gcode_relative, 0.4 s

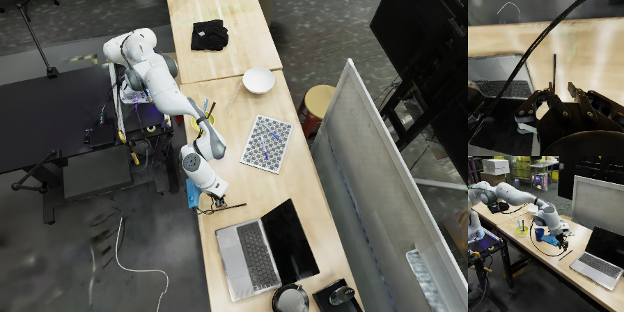R 806 235 60, 17 26 -95, -98 12 -14, 45. Camera 1258 150 1371, -44 13 -89, 28 96 0

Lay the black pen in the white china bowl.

G91 G1 X4.0 Y-0.1 Z-8.9 A1.3 B-0.4 C-0.1 S44.7
